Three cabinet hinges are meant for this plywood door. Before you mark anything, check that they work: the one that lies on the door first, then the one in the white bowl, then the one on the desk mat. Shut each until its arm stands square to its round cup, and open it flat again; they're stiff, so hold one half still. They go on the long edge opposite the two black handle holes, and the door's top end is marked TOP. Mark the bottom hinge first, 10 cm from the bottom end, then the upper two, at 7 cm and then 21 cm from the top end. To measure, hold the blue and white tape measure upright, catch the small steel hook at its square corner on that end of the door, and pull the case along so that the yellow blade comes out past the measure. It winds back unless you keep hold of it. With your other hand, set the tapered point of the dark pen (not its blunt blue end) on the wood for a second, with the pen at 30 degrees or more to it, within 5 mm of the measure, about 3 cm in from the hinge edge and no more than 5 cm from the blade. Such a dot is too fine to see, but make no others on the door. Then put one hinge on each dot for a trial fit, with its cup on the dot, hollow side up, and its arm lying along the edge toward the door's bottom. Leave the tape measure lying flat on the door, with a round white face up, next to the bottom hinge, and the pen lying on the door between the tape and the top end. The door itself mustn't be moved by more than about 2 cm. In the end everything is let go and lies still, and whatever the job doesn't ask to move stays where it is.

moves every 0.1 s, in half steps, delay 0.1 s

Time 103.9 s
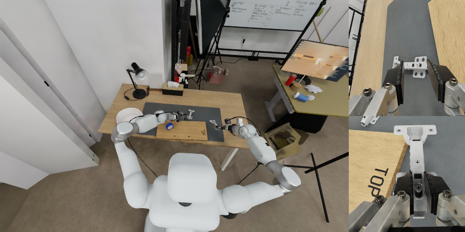C552 R600770431458570558591532528016e650706298 L541768454576548545495572431027e427691364

R497496500e501476506 L608488461536532498500
L602494467537530499500
L597504470537530499500
L596508472536530498500e559540517
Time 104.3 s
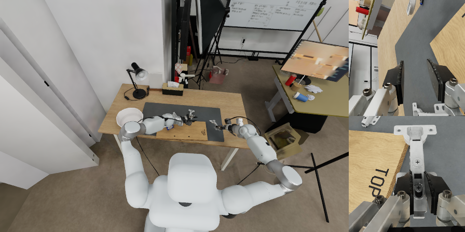C552 R599770431458570558591532528016e650704298 L563766446586535536482588457027e437695368

L584510478532526500500e552544512
Re500474507 L575506484528520498500
Re500476507 L542500496515510496500
L510502502
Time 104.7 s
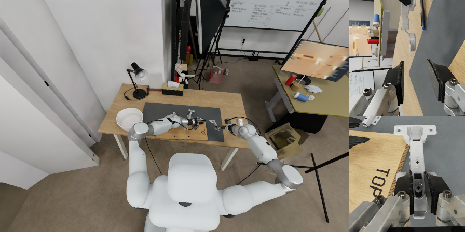C552 R599769431458570558591532528016e650702298 L578767440592529527477595478027e446700370

L495500511
L497500508
L498500506
L498500506
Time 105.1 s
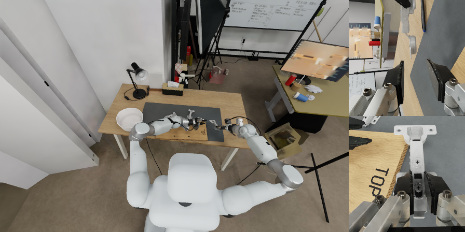C552 R599770431458570558591532528016e650701298 L578767442592529528477595478027e447701370

hold
hold
hold
hold
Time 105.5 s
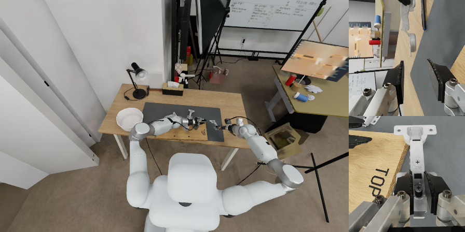C552 R599769431458570558591532528016e650701298 L577768442591529528477595478027e448701370

L518504505
L535508510
L545510512
L543512516
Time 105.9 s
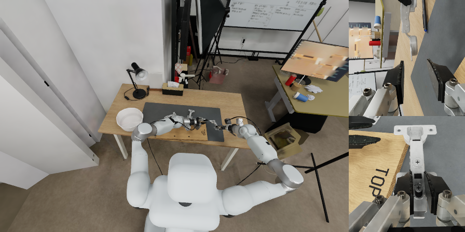C552 R599769431458570558591532528016e650701298 L583769443592529528477595478027e452704371

L533510516e530536499
L524508512e520536497
L513502509500498497473
L508500503498500499473
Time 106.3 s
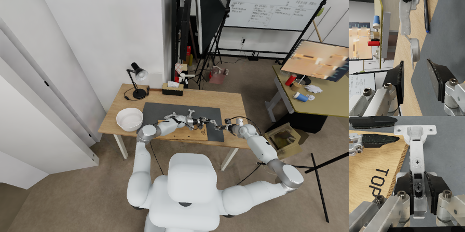C552 R599769431458570558591532528016e650701298 L589771445592529528477595478016e458709371

L503500502498500499485
hold
hold
hold
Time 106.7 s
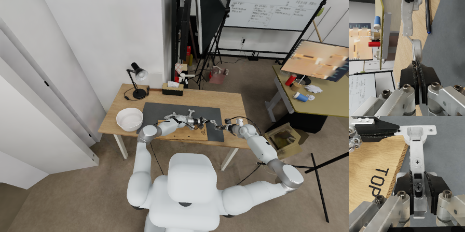C552 R599770431458570558591532528016e650701298 L589771445592528528478595477002e459709371

hold
L499498502514504505499
L500494503527508510499
L502492501537512514499
L503492500541514514499
L501492498544516514499e497494500
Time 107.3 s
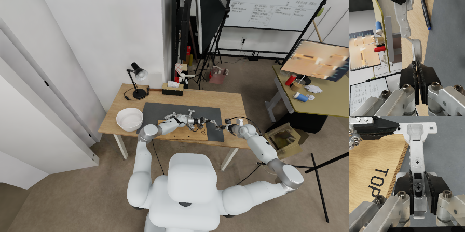C552 R599769431458570558591532528016e650701298 L590769446592528527470595503002e459706371

L501494498544516514499e494498501
L502492497541514512499
L501494496541514514499
L502494494543514516499
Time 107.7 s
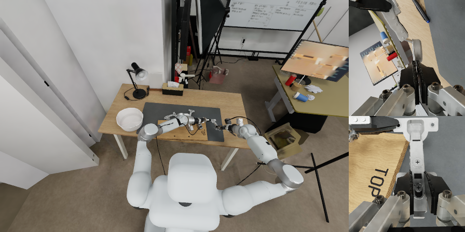C552 R599770431458570558591532528016e650701298 L591767446592528526463585537002e460704371

L502494494543514516499e494490501
L503496492543514516499e493496500
L502496494540514513499
L501498491541516514499
